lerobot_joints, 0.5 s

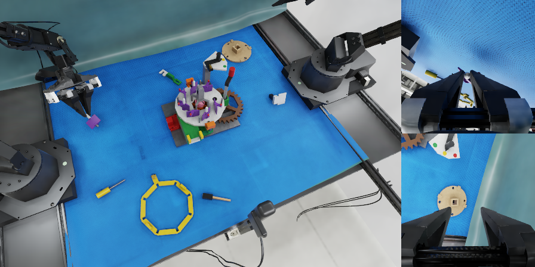R joints -34 -47 36 -1 63 -59, 137 -271 298, 34 48 -81, 81 29 51, 39. L joints 59 15 35 -18 75 -60, 150 306 47, -63 3 -78, 48 -77 -42, 7. Camera -331 135 646, 42 -20 -89, -39 -92 2
{"right_j1.pos": -34.1, "right_j2.pos": -47.0, "right_j3.pos": 36.2, "right_j4.pos": -0.6, "right_j5.pos": 62.8, "right_j6.pos": -58.9, "right_grip.pos": 60, "left_j1.pos": 59.0, "left_j2.pos": 15.0, "left_j3.pos": 35.4, "left_j4.pos": -17.8, "left_j5.pos": 75.2, "left_j6.pos": -60.1, "left_grip.pos": 10}

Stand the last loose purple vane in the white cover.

{"right_j1.pos": -34.1, "right_j2.pos": -47.0, "right_j3.pos": 36.2, "right_j4.pos": -0.6, "right_j5.pos": 62.8, "right_j6.pos": -58.9, "right_grip.pos": 62, "left_j1.pos": 49.9, "left_j2.pos": 10.6, "left_j3.pos": 19.1, "left_j4.pos": -10.1, "left_j5.pos": 90.8, "left_j6.pos": -67.8, "left_grip.pos": 0}
